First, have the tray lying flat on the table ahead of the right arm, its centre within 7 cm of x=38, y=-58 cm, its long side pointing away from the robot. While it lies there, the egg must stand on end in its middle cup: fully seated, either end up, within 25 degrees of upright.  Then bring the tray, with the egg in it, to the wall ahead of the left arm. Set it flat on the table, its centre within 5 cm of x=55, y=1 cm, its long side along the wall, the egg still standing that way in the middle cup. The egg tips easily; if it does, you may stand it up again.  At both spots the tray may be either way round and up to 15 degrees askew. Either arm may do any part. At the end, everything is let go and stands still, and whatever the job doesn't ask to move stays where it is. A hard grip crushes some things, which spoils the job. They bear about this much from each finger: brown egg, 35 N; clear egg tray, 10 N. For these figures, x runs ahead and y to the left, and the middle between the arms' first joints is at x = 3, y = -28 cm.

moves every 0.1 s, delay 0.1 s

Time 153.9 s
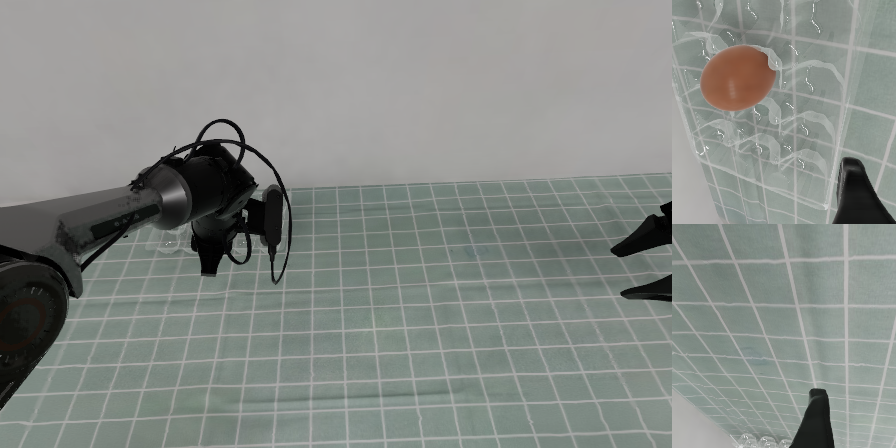C547 R590618335445581522486517402061 L446624357468586538497540408023

hold
hold
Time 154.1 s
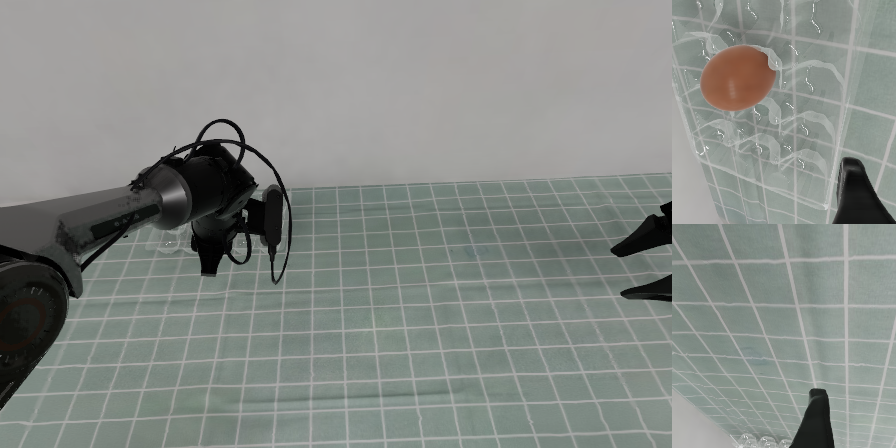C547 R590618335445581522486517402061 L446624357468586538497540408023

hold
hold
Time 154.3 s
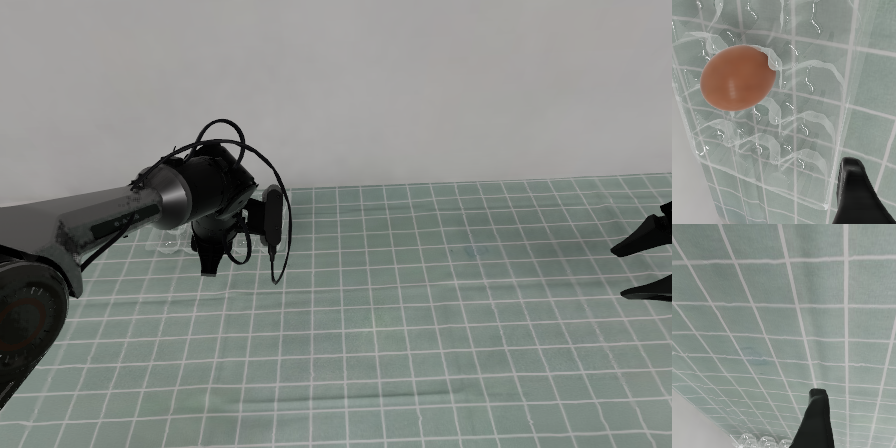C547 R590618335445581522486517402061 L446624357468586538497540408023

done
